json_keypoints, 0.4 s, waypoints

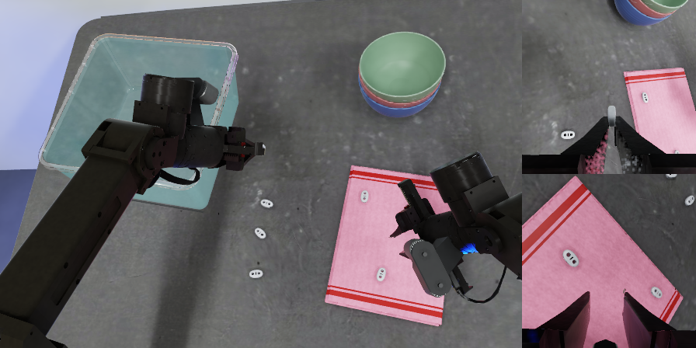R 283 -87 95, 19 50 -85, 78 45 44, 25. L 396 136 186, 41 -53 -75, -34 -85 41, 5. Camera 2 -7 844, 47 17 -87, 7 -99 -15
{"right": {"points": [260.5, -146.9, 196.2, 265.3, -97.3, 84.7, 300.3, -76.9, 104.4]}, "left": {"points": [347.0, 199.4, 275.8, 391.4, 125.7, 191.2, 399.9, 146.8, 181.0]}}

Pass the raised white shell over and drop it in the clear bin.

{"right": {"points": [254.8, -114.5, 188.0, 245.9, -124.2, 66.5, 265.3, -82.4, 70.6]}, "left": {"points": [404.5, 281.7, 291.3, 455.5, 234.8, 192.8, 460.4, 253.7, 188.5]}}
